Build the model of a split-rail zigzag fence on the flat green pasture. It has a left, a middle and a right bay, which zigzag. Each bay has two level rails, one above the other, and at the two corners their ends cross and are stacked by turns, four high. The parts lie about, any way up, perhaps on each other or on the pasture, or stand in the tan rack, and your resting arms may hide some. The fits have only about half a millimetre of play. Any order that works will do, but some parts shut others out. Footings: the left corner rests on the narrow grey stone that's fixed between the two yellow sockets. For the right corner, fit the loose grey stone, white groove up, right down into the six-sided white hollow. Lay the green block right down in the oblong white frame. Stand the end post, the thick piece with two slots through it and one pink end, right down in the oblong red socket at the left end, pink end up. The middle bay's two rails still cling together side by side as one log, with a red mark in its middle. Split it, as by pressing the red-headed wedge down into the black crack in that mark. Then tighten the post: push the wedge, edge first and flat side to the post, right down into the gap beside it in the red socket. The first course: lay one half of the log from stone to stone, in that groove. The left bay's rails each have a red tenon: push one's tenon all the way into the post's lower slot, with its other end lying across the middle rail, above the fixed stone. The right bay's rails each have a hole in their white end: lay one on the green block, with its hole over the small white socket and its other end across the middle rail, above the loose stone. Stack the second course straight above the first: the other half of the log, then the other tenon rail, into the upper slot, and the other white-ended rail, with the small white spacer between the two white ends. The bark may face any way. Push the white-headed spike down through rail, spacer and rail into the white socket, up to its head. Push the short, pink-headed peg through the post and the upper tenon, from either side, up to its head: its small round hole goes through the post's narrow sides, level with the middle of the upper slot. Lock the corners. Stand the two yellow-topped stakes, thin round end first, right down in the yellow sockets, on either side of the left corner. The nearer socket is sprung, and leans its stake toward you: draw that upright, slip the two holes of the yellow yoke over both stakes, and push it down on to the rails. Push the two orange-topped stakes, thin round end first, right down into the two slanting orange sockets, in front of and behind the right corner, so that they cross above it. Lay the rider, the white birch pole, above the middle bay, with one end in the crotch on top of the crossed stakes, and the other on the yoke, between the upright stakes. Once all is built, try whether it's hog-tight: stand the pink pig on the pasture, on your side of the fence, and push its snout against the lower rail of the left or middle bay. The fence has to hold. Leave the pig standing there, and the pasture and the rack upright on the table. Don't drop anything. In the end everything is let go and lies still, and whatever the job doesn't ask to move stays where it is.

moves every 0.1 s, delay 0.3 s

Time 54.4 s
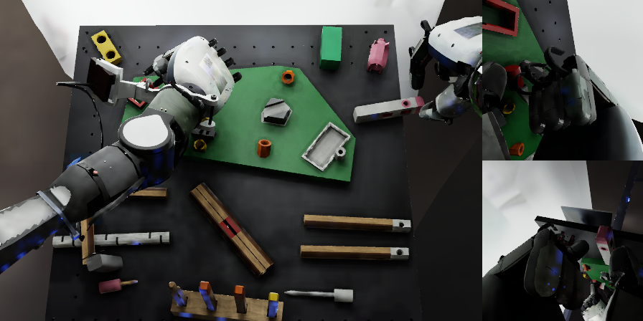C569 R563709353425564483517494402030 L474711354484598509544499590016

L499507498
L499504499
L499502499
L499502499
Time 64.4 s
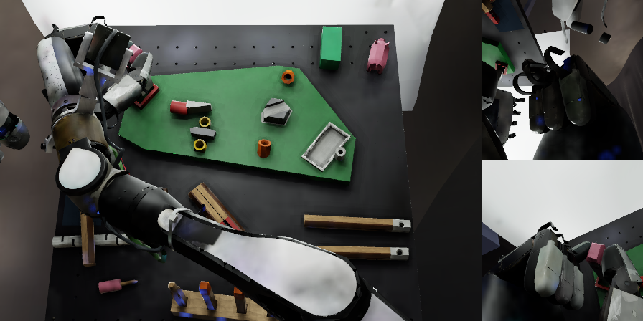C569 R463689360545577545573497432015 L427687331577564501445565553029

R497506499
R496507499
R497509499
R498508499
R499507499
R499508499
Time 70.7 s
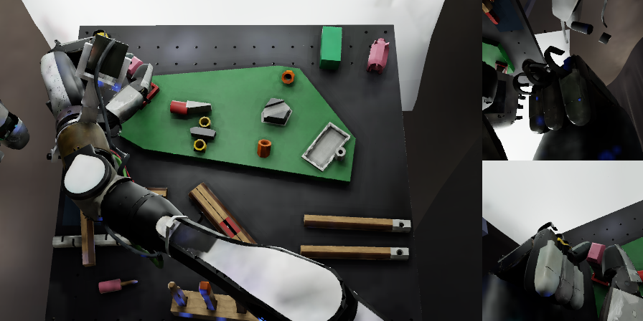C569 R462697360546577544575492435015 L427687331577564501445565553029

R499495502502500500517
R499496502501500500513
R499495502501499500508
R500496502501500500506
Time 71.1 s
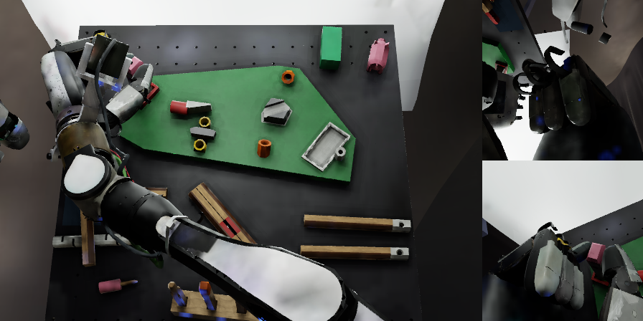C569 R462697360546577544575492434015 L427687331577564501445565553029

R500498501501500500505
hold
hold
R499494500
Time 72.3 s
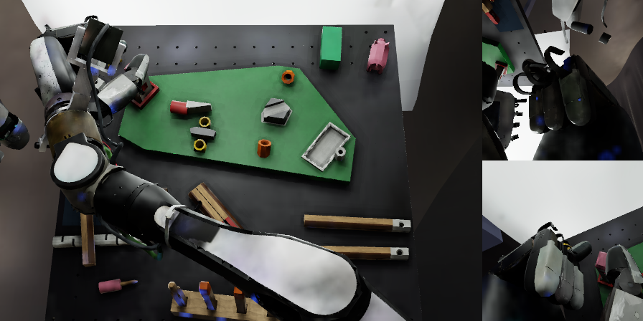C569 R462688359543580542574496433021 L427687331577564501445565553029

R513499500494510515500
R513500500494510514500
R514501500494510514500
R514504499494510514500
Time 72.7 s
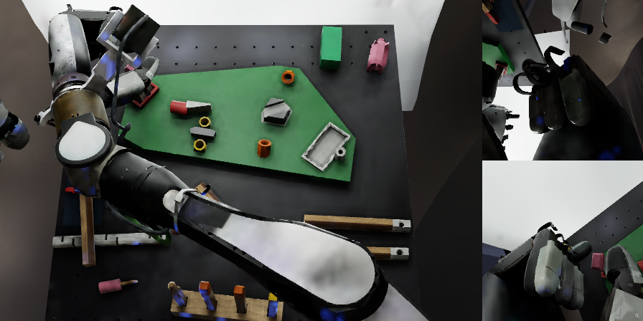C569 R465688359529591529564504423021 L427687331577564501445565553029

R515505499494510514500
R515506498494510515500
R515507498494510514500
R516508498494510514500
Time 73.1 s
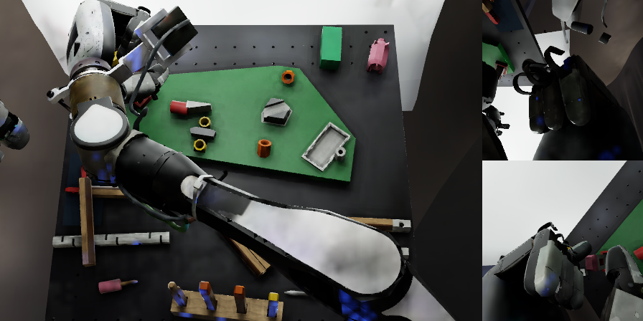C569 R469690358511598518551509415021 L427687331577564501445565553029

R515509498493510514500
R515511497493510514496
R514511497494510514500
R514512497494509514500
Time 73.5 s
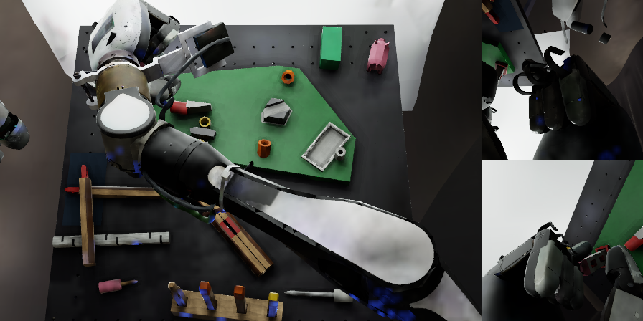C569 R473693356491599508536511408021 L427687331577564501445565553029

R513513497494509514500
R514515497493510514500
R513514497493510513500
R509509498496506508500
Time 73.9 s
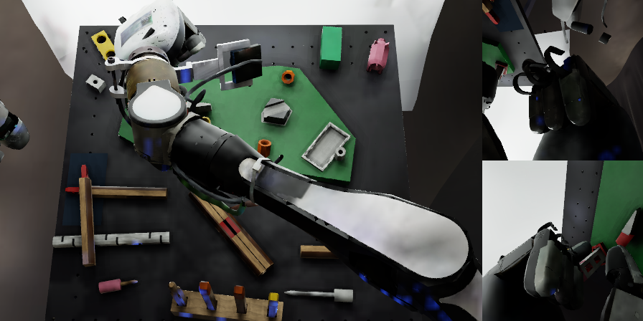C569 R476697354470595503521509403021 L427687331577564501445565553029

R507508499497504507500
R504508498497505509500
R505509498497505508500
R506507498497503504500
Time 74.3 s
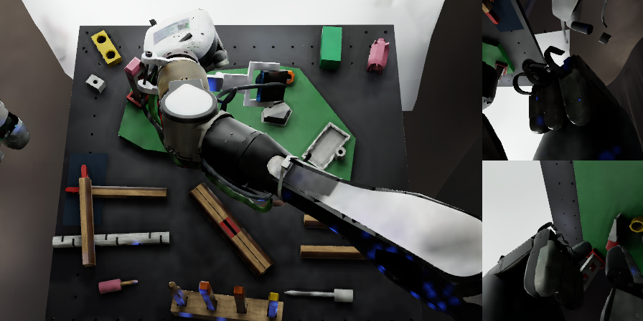C569 R479702353455589500508504400021 L427687331577564501445565553029

R505506499497503505500
R503506499497505507500
R504507499497505508500
R505508498497504506500
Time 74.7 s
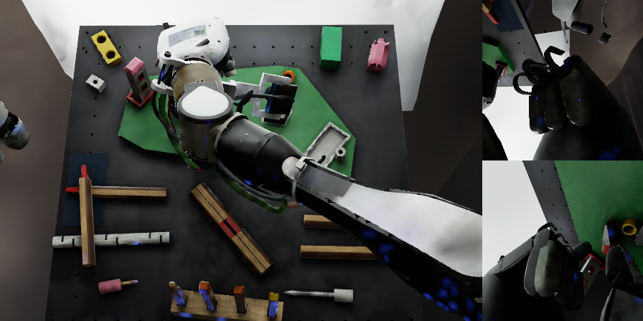C569 R480705352446584499502501400021 L427687331577564501445565553029

R504505499498502503500
R502502500
hold
hold
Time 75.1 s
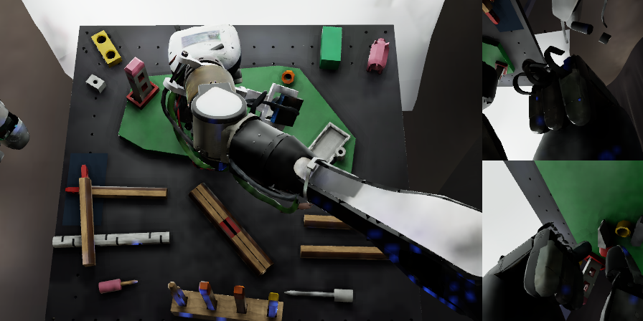C569 R481707351438579500496497400021 L427687331577564501445565553029

hold
R500501500500502499500
R499503500501505497500
R498506500501506496500
R495508498501506495500
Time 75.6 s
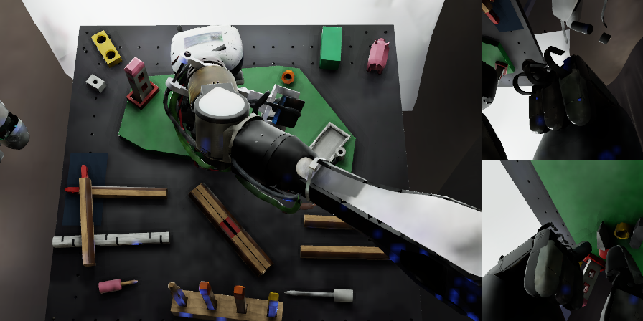C569 R481707351438578500496497400021 L427687331577564501445565553029

R495512498500503497500
R496515498
R499514499
R502513499
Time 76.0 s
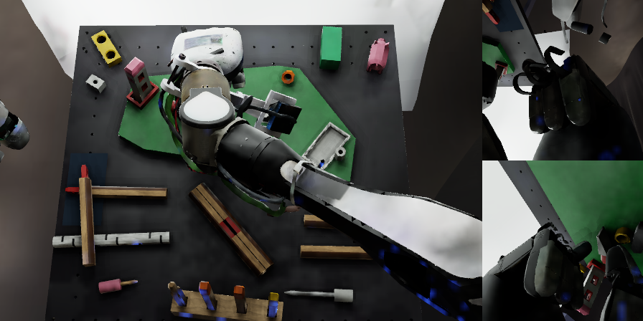C569 R482709352441581505488498401021 L427687331577564501445565553029

R502509499500501499495
R502507498499501499495
R503506497499500499493
R503506498499500499494
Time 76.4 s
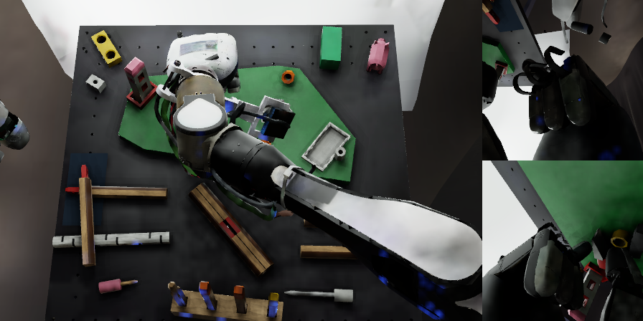C569 R480712352441580506488499401020 L427687331577564501445565553029

R503505499499500499495
R503505498499500499495
R504504499500501499495
R503504500500501499495
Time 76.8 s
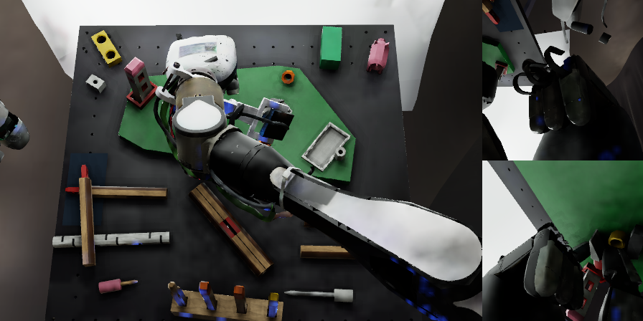C569 R480713352441580505488498401013 L427687331577564501445565553029

R503504499500500499495
R502504499500500499495
R502496500500500499507
R502490499
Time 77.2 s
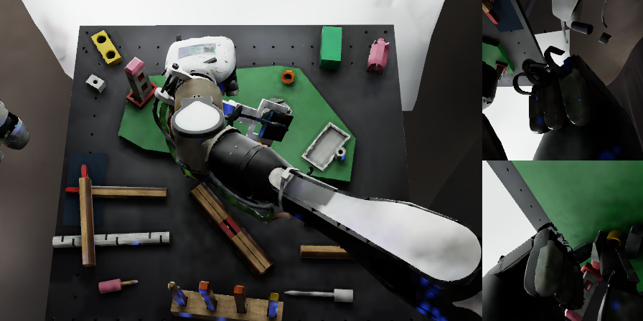C569 R479713351441580505488498401010 L427687331577564501445565553029

R501484499
R502478501
R502482503
R501488504
R498492503
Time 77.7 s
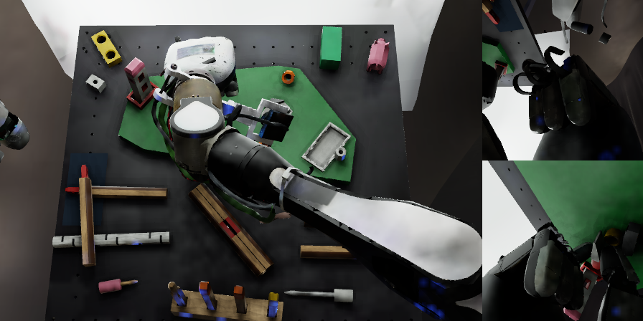C569 R480711350442581504489497401010 L427687331577564501445565553029

R496493501
R496494501
R496494501
R497494501
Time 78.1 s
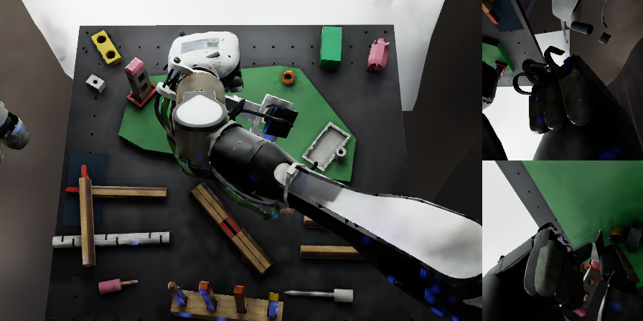C569 R481709351442582505487497401010 L427687331577564501445565553029

R498496500
hold
hold
hold
hold
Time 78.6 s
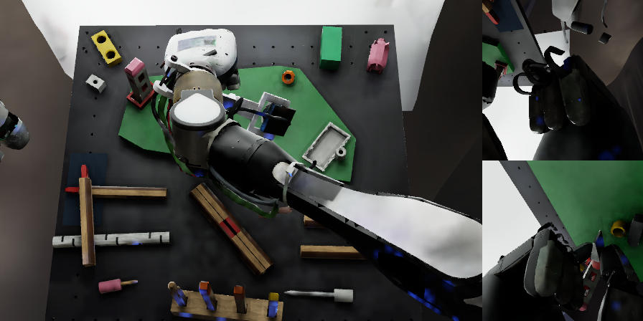C569 R480708351442581505488498401010 L427687331577564501445565553030

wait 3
R501495496501500506490 L514495499498497500500
R502491491503500511495 L528490498496494500500
R506491491504499509495 L532489498496496499500
R509492491504499508495 L541493498497498498500
R508494488503499509495 L543496498497497499500
R508494485503499510495 L543498496496498500500
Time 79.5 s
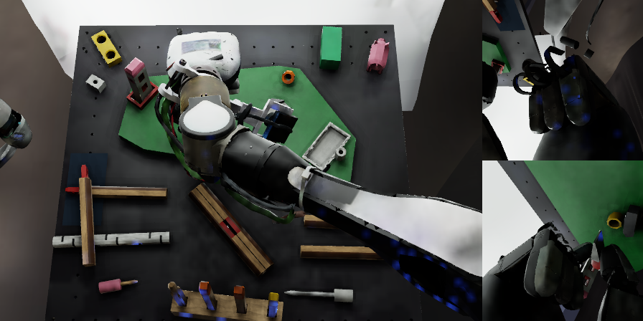C569 R479705349434575508488500401010 L429685330576564505441566545030

R507496490502499506495 L531498497
R508497490503499505495 L532499498498501500500
R506495487504499508495 L536500498498498500500
R507494483504499509495 L540501497497497500500
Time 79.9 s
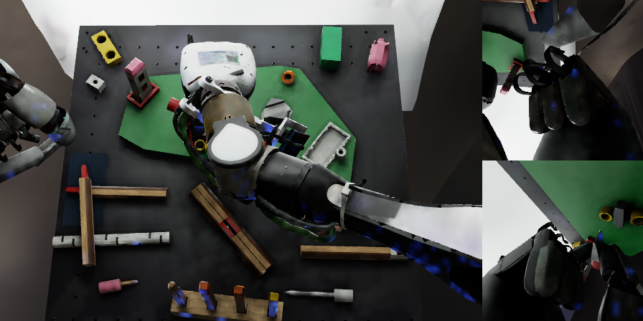C569 R481702345425565511488503401010 L443684329577563507439569539030

R507498488502499505495 L532501497
R508497489502499506495 L533502497498501500500
R506495488503500509495 L533503497497498500500
R507496486503499508495 L531503497497498500500
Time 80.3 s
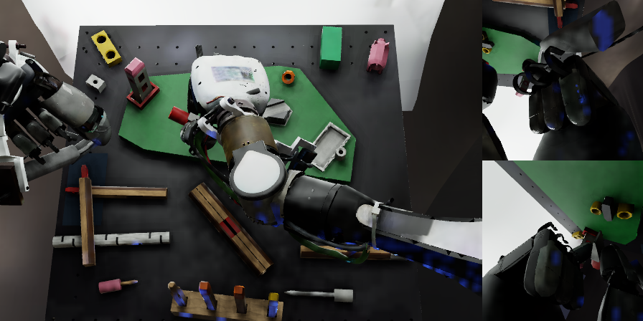C569 R482700340418556513489507401010 L455684329577563509438571534030

R507499489502500505495 L527503497
R507499489502500506495 L522504498498500500500
R505497489503500508495 L519505498498499500500
R506498489503499506495 L516505498498499500500
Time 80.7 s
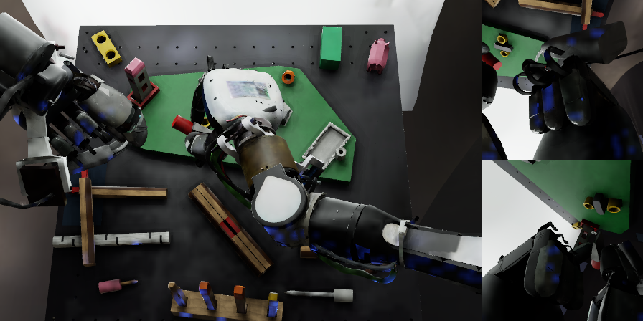C569 R483697336412546514488509401010 L464684328577563511437572529030

R506500491502499505495 L514504498498499500500
R505500495501500503495 L510503499
R504500495502500504495 L509502499
R503498494503500507495 L509502499499499500500
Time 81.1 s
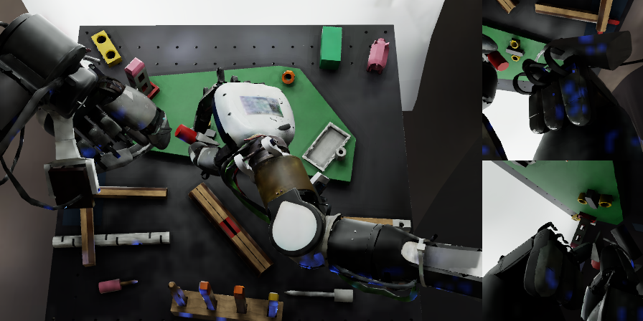C569 R484696332408535516488512401010 L471685328577563511437573527030

R504500492503500507495 L509503499
R505501492503500507495 L509503499
R504501495502500504495 L506502499
R503502498 L504501500
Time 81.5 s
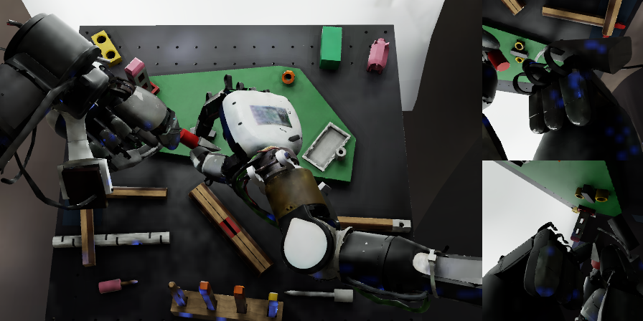C569 R485695329405526516487514402010 L474686328577563512437573525030

L502501500
L502501500
L502501499
L502501499
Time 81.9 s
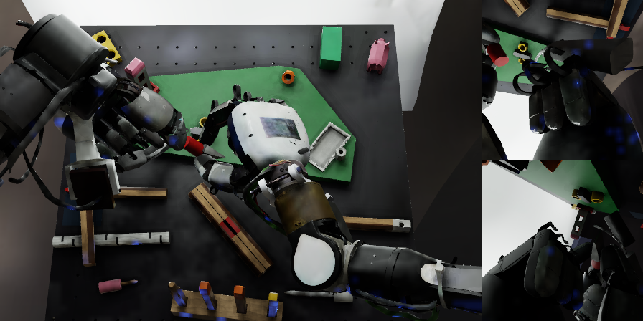C569 R486696327404522517486515402010 L475686327577563511437573524030

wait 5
L504504501
L508508501
L510510501
L510509502
L509507502
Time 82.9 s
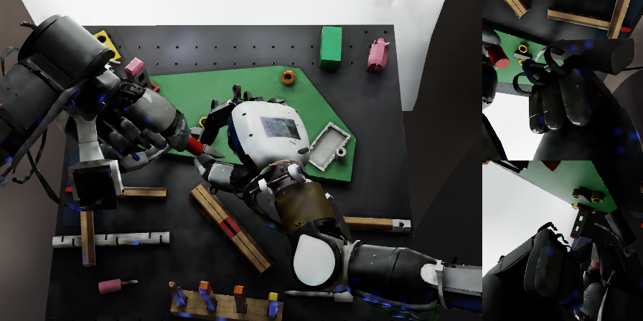C569 R486696327404522517486515402010 L476687327577563511436573524030

L508505502
L505503501
L505504502
L505505502
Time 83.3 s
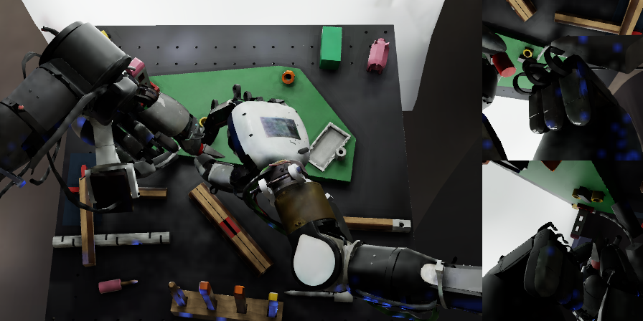C569 R486696327404522517486515402010 L480690328577563511436573524030

L506505502
L504503501
L502501501500500499468
L500500501500500499468
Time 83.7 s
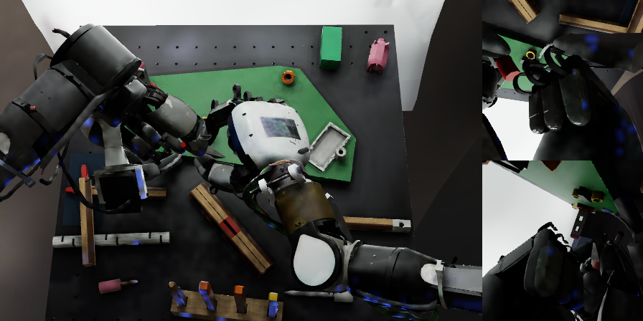C569 R486696327404522517486515402010 L482692328577563511436573524030

L499500502501500500482
L499500501501500500489
L500500501500500500489
L500500501500500500489
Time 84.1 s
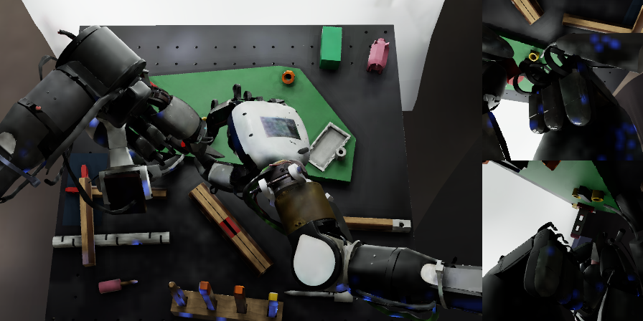C569 R486695328404521517486515402010 L483693328577563511437574524015

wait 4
R500500500500500500521
R500500500500500500521
R500500500500500500513
R500500500500500500509
R500500500500500500507
R500500500500500500506
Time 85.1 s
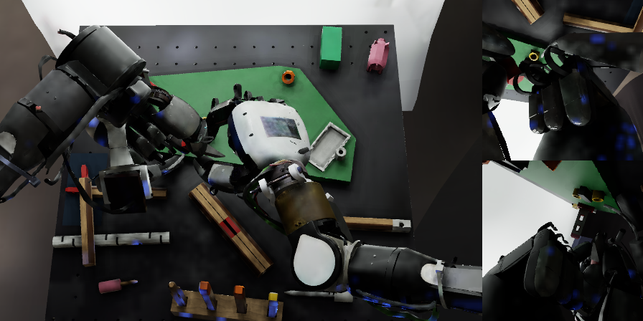C569 R486695328404521517486515402016 L483693328577563511437574524015

R500500500500500500505
R500500500500500500505
R505499500
R509498499
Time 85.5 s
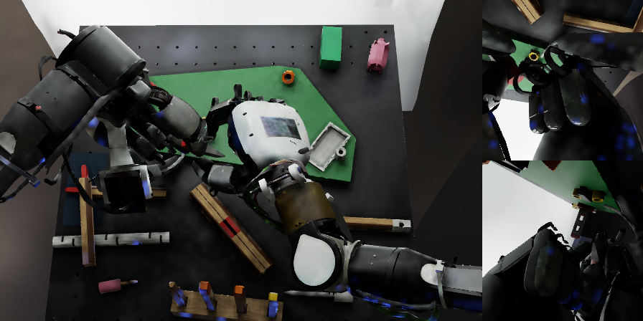C569 R486695328404521517486515402019 L483693328577563511437574524015

R512497499
R512497499
R511498499
R509498499
R509499499
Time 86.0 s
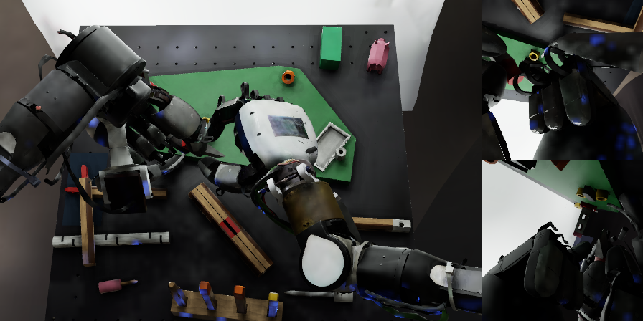C569 R489694327404521518486516402020 L483693328577563511437574524015

R509499498
R507499499
R504500500
hold
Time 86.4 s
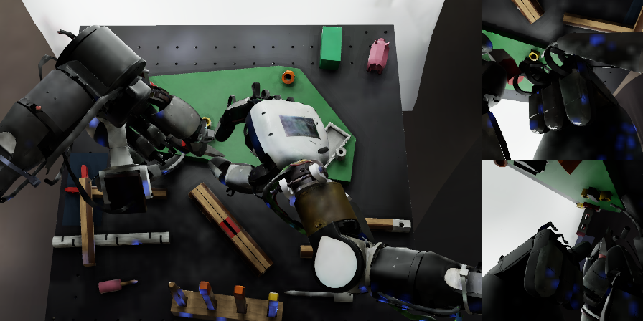C569 R492693327404521518486516402020 L483693328577563511437574524015

hold
hold
R502498502501496493505
R504497504502492486505
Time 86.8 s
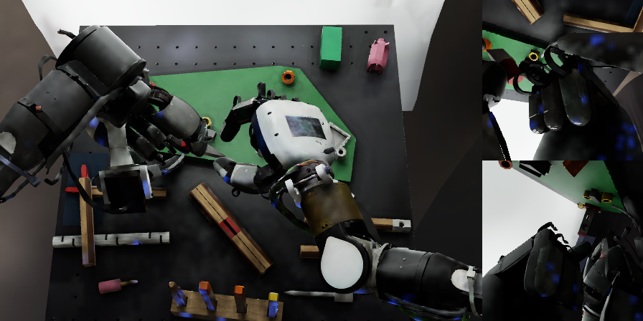C569 R493693327404521518486516402020 L483693328577563511437574524015

R506493509503491484507 L502499496501505503490
R508493512503491484506 L504499492501511507490
R510495515504491485507 L508501487501515509490
R511497515504491485506 L513502484502516509490
R512499517504491484507 L515504481502516508490
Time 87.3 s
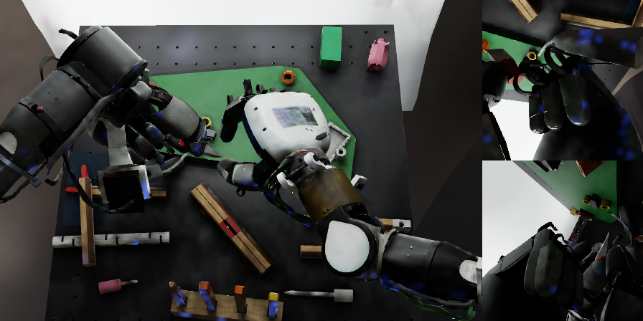C569 R494694327407537508499519402021 L482693328576564510436572526015

R512499517504491485507 L514506479501516508490
R513499519505491486507 L513509479501516509490
R513501519505490486507 L512511479501516509490
R514503520505490485507 L512512480501516509490
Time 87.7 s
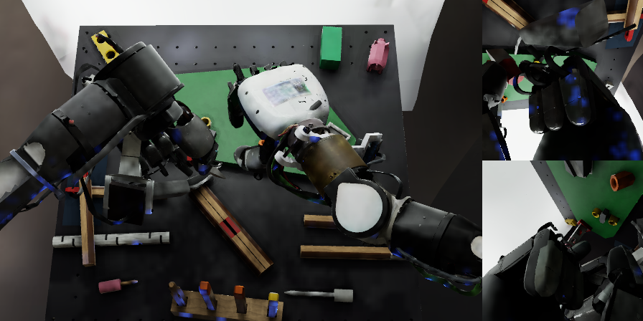C569 R498693331419558499517522404024 L484694323568573498434563540015

R514503521505490485507 L511511481501515509490
R512503520505489486507 L509510484501513508490
R511504519505488487507 L508510486500512507490
R513505521506489487507 L506509490500510505490
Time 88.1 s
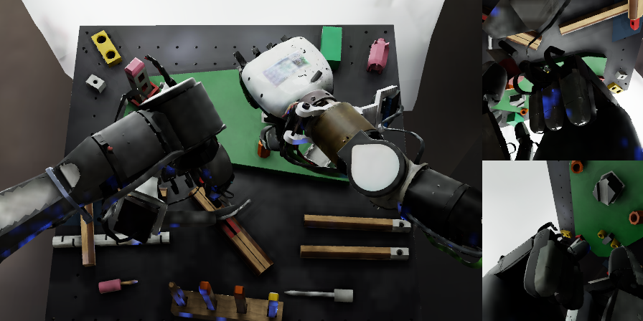C569 R505694338435576494535523409027 L488697317557581487436554556015

R515506522507490486507 L505507493500508504490
R511505517504491490506 L503504496500504502490
R505503510501491495506 L502502497
R507504514504489493507
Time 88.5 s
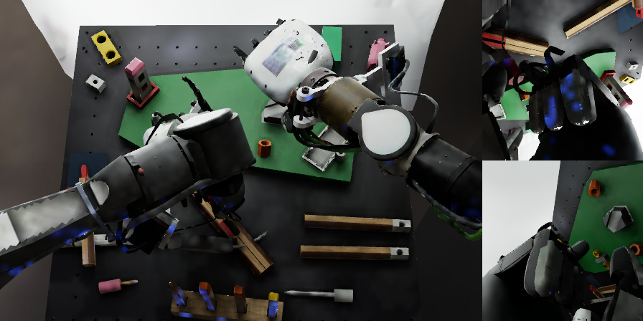C569 R512696347455589491556520419031 L490701312545587480441546566015

R512506519507489491506
R513508520507489491507
R515511519507488490506
R514510519509486490506
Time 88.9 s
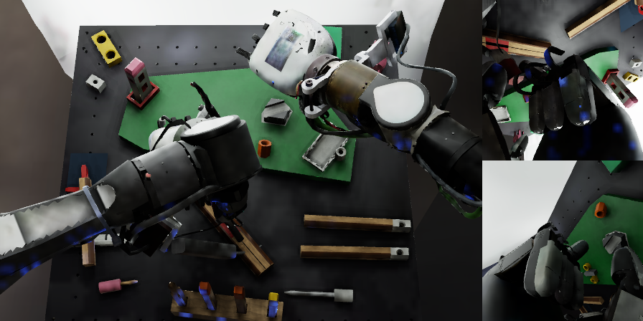C569 R516697353470595492570516431033 L491702311544587479442546568015

R513510519509486491505
R513510517508487491505
R512510517509487491500
R510510516510486492500
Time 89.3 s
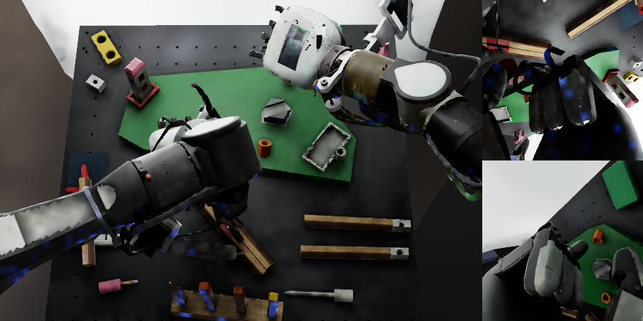C569 R523700360486599501584513447036 L491702311544587478443546568015

R508511513509488494500
R505508507506492497500
R504507505505493497500
R503506506506492497500
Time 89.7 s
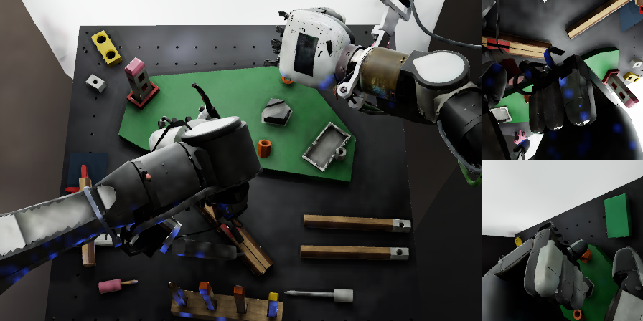C569 R528703367497599513593507465036 L491702311544587478443546568015

R503507506506493497500
R502506504504495498500
R501506503505494497500
R501506504507492497500
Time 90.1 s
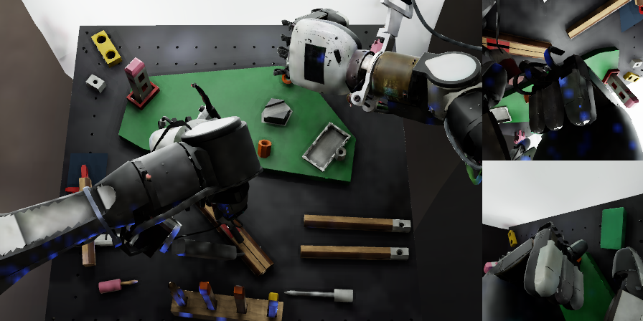C569 R530705369501597523597505476036 L491702311544587478443546568015

R502507504507491497500
R501507503505494498500
R499504502
R497502500
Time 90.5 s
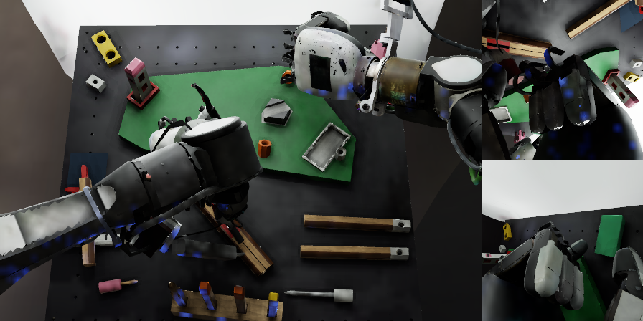C569 R532707371502595531599502487036 L491702311544587478443546568015

R497501500
hold
hold
hold
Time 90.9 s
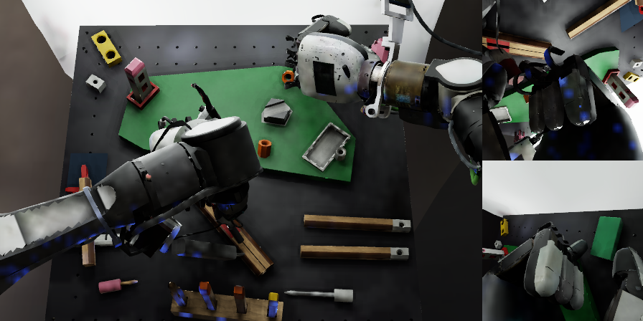C569 R532708371503594534599501490036 L491702311544587478443546568015

hold
hold
hold
L500502501
